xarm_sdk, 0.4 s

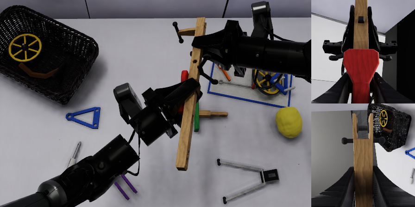R 423 -68 311, 33 89 -31, -12 -29 -95, 18. L 325 -48 317, 61 -78 16, 12 29 95, 25. Camera 28 14 931, 40 0 -92, 1 -100 0
right.set_servo_cartesian([423.0, -68.0, 310.7, -108.2, 0.5, -20.6])
right.set_gripper_position(152)
left.set_servo_cartesian([324.9, -47.8, 316.9, 80.4, 15.3, 35.6])
left.set_gripper_position(211)

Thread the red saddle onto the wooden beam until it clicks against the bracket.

right.set_servo_cartesian([423.8, -68.7, 311.1, -108.2, 0.5, -20.8])
right.set_gripper_position(0)
left.set_servo_cartesian([342.5, -49.3, 314.7, 80.5, 15.3, 35.7])
left.set_gripper_position(0)
